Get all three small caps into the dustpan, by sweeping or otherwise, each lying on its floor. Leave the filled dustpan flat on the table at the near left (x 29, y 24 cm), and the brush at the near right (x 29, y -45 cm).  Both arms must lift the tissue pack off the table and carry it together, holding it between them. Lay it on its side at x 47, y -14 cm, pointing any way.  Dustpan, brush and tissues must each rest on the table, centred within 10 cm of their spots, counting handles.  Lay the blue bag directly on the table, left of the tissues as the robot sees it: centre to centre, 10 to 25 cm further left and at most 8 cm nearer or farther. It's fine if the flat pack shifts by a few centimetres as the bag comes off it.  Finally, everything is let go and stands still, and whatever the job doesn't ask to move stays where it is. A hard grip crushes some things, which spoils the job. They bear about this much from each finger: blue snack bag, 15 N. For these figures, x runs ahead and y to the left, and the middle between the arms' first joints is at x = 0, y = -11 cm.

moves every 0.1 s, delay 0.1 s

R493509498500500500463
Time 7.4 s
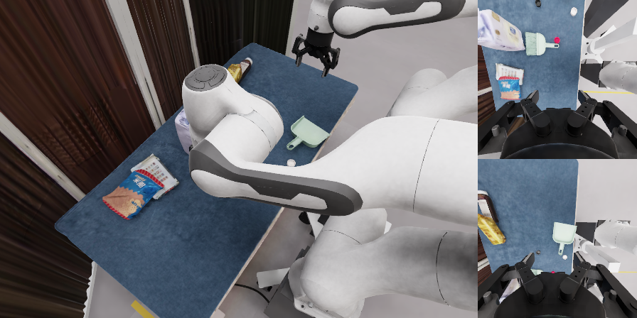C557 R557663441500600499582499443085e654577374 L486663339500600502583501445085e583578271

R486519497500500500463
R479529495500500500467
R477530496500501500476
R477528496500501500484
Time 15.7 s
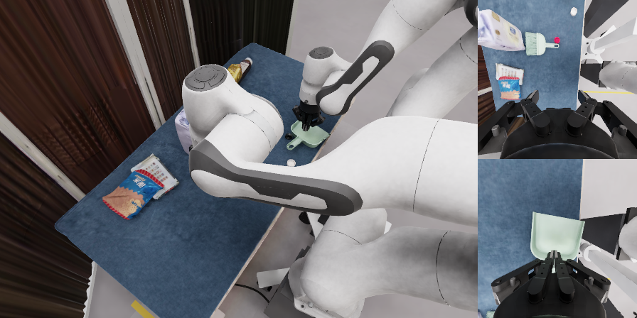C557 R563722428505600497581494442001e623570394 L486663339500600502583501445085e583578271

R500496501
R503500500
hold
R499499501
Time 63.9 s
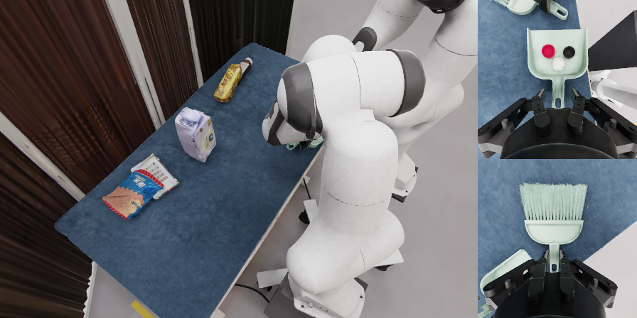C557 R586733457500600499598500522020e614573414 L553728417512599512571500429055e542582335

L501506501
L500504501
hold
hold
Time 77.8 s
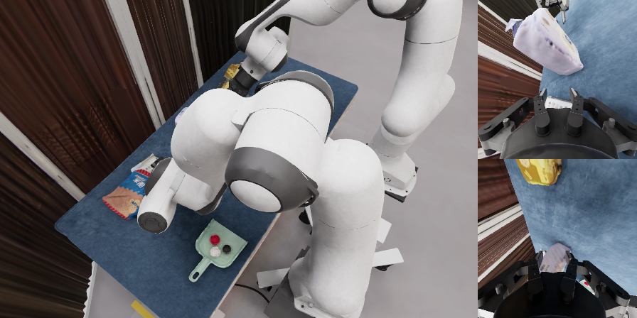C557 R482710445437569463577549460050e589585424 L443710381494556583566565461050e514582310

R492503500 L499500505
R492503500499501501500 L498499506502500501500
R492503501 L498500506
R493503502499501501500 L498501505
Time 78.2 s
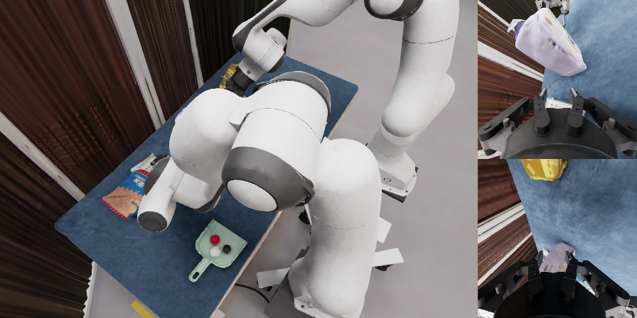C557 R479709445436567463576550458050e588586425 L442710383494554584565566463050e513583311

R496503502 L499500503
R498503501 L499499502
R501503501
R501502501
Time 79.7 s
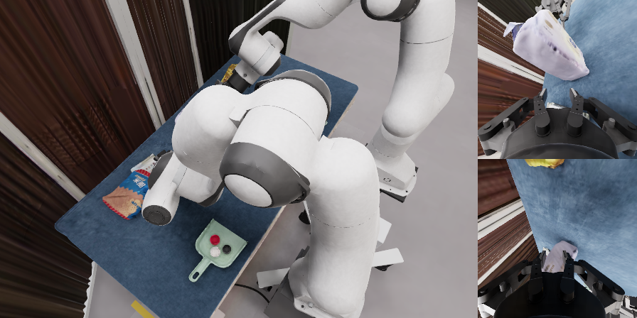C557 R475710440435566462576550458033e586587425 L445710389494553585565566463050e513583313

R491500486500500500472 L510499514
R493500489500500500480 L508499511500499501500
R493500488500500500489 L507499511
R493500487 L509500512
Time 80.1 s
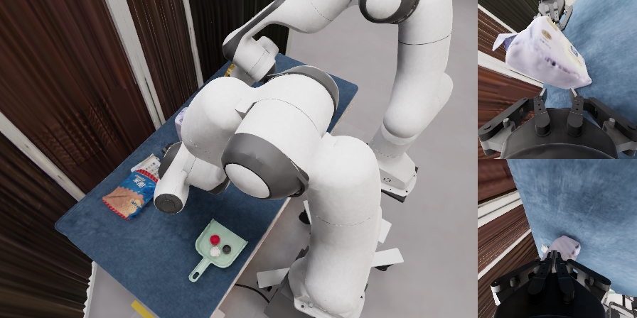C557 R471710433436566462576550459002e584588424 L449710396492553585565567464050e515583315

R494500491 L506500510
R495499493 L503499507
R496500495 L503499505
R497500493 L504500506
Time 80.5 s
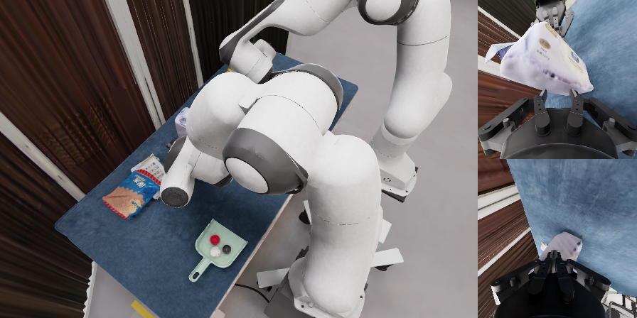C557 R468710429436567462576550459001e582588423 L452710400492553585565567464050e516583317

R497500495 L502500505e504500507
R496499494 L503500506e505500508
R496500493 L504500507
R496500492 L503500507
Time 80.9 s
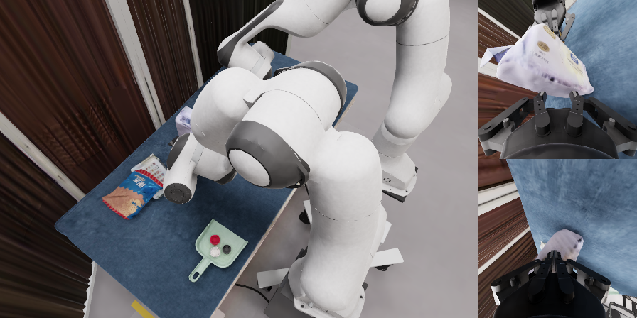C557 R467710427436567462576550459001e582589422 L453710402492553584565567464050e517583319

R495500490 L504500508
R496500492 L504500508
R497500492 L504500507
R498499492 L504500506
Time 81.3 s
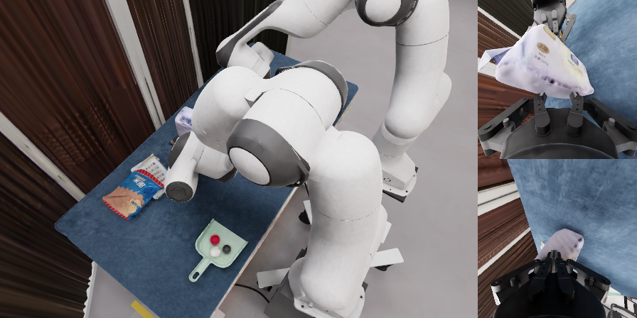C557 R467710427436567463576550459001e581589422 L453710403491554584565567464050e518583319

R498499492 L504500506
R498499492 L504500506
R498499492 L504500506
R498499492 L504500506
R498499492 L504500506
R498499492 L504500506
R497488491 L505488507
R497477490 L506477508
R501471490497498498499 L510471508500500497500
R507474489496498495499 L516475508499501494500
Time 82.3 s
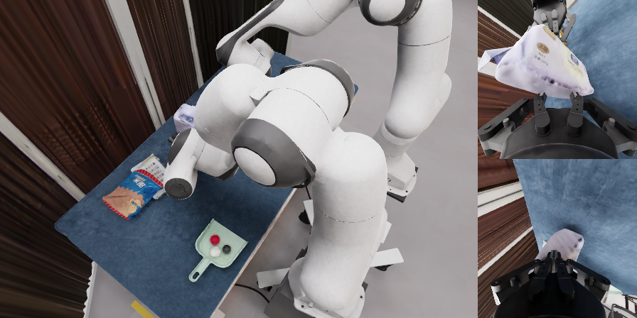C557 R466705427436567464576550458001e583587420 L453705403490554584566567465050e520581318

R512486490493497490499 L521487508496501488500
R513490491491497486499 L521491509493501484500
R515494490489497484499 L523494509492501482500
R515494491490497484499 L524494509492501482500
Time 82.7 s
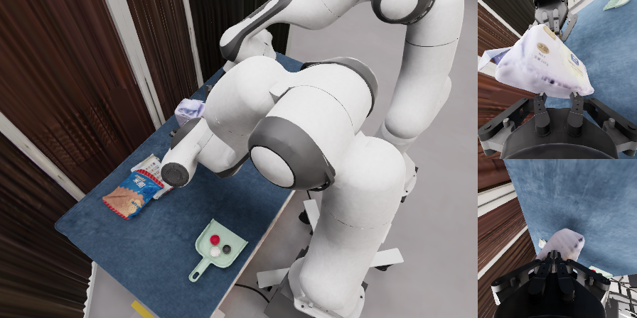C557 R471700428446573457583535456001e587583418 L459701403499561579577551461050e526578315

R516495490490498484499 L524495509492501482500
R516494490490498483499 L524494509492501482500
R516495490490497483499 L524495509492501482500
R515496490490497484499 L523496509493501481500
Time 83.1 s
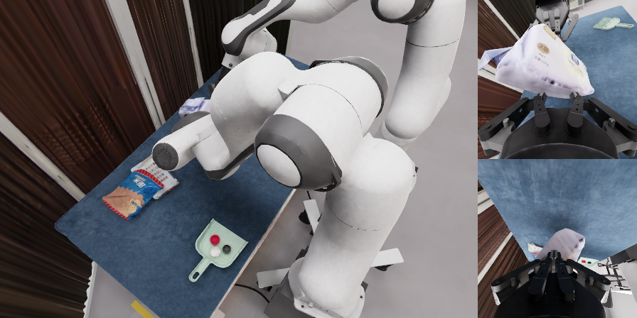C557 R479700429464577448588510454001e588583419 L467700404514569571587525457050e528577314

R513499490490498484499 L521498509492500481500
R513500490490498484499 L521499510492500482500
R515502491490498483499 L522501511492500482500
R516504491490498483499 L523502510493500482500
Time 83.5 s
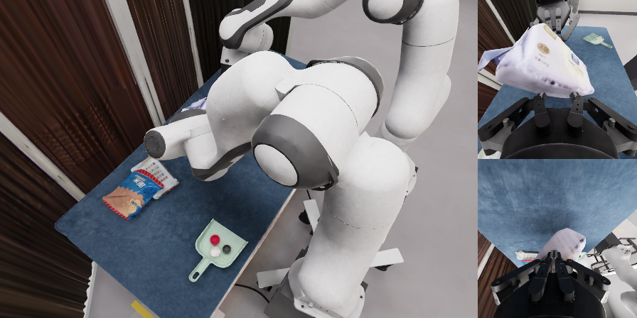C557 R485700429482577438588484455001e586586422 L474701404532572562590497457050e526578315

R516506491491498483499 L523505510493500481500
R516508491491498484499 L522507511493500481500
R515510492490498484499 L522509511493500482500
R515511491490498484499 L521510511493500482500
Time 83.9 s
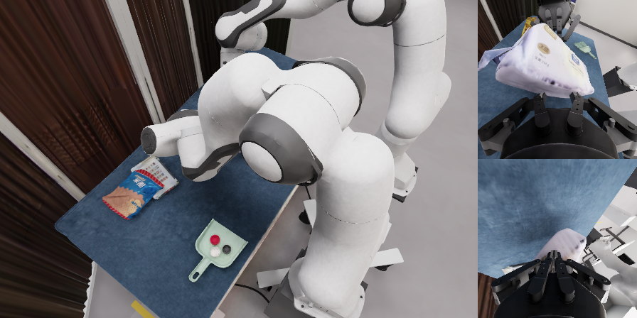C557 R493704430501571430582459459001e581592428 L483705405549568554586469460050e522581319

R514511491490498483499 L521511511493499482500
R514511492491499483499 L520511511493499482500
R514511492491499484499 L519511512493499482500
R514511492490499484499 L519511512493499482500
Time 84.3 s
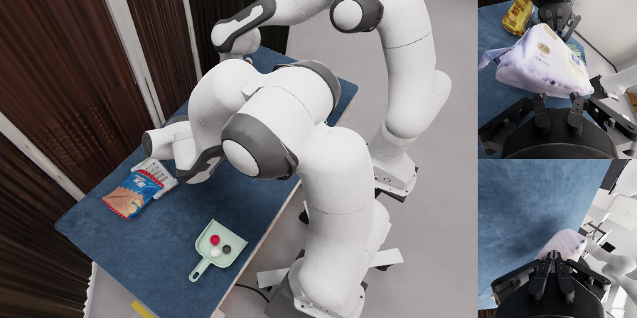C557 R501711431517561423570437466001e575601434 L491711405565559547576444466050e515587324

R510509491491499485499 L515509511494499484500
R506508491492499487499 L511509511495499486500
R502508490495499493499 L507510510498499492500
R501509490497499497499 L505510511500499496500
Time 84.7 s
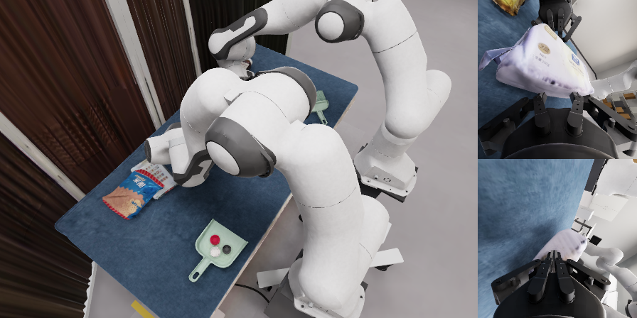C557 R506717431528549418557422473001e570611439 L496717406576549543563427473050e508594329

R500508490 L505509510
R499502490 L504503511
R498501490 L502503511
R497502490 L502503510
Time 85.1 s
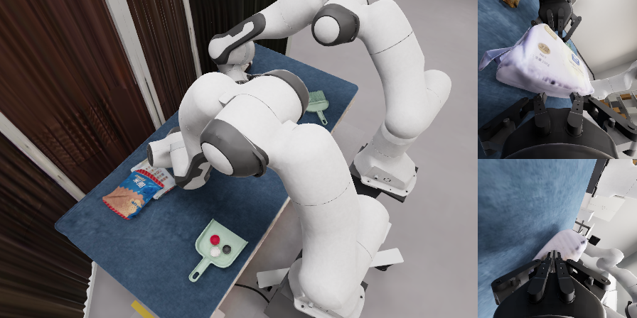C557 R507721431529548418556421474001e569614440 L497720406577548542561426473050e506597331

R497504490 L502506510
R497505490 L502506510
R497504490 L502505511
R497502490 L502504510
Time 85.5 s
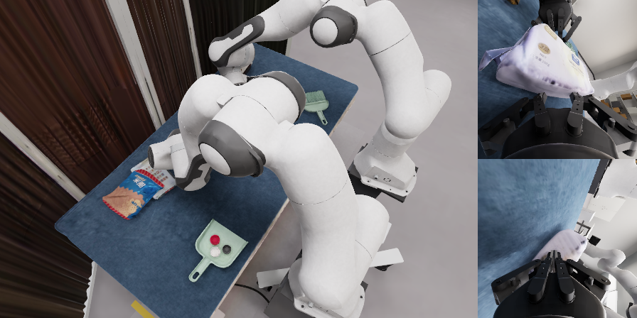C557 R507723431529548418556421474001e568616440 L497723406577548542561426473050e505598331

R497500490 L502502510
R497499490 L502501510
R497499490 L502501510
R497499490 L502501510
R497499490 L502501510
R497499490 L502501510
R497499490 L502501510
R497499490 L502501510
R500498497 L498500502502502502490
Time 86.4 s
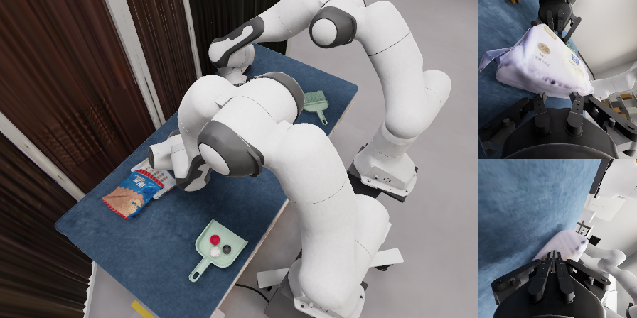C557 R507724431529548418556421474001e568617441 L497724406577548543561426473050e505598332

R503497504 L495499494504505504490
R506496511 L492497486505508505494
R508495517 L491496478504509505500
R508489516501500501499 L480490479505510506500
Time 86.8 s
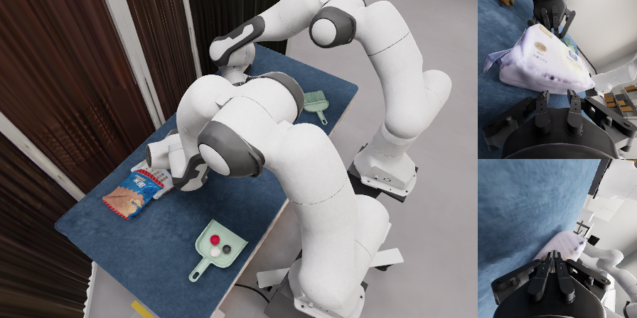C557 R508723434529547417556421475001e569617441 L495724403577550539563431464040e505598331

R505483510501500502499 L472486485505511506500
R503483504 L476487492504509504500
R503479501502500503499 L477489493503509504500
R503475500503500504499 L475490492504510505500
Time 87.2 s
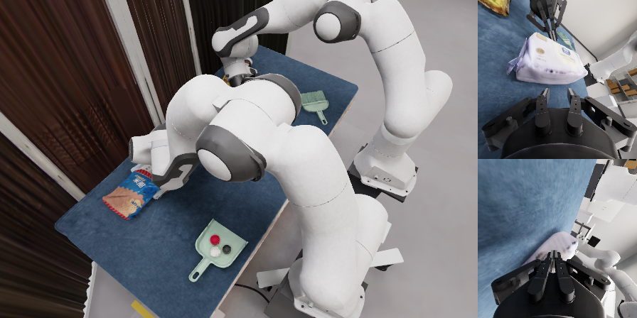C557 R510718438528549418558423474001e572612441 L485719398577554533563439451040e504597329

R502467499504501505499 L468485492505510506500
R498465495505501505499 L466484491505510506500
R496470493505501505499 L468489491505511506500
R496473491504501505499 L469490493504511506500
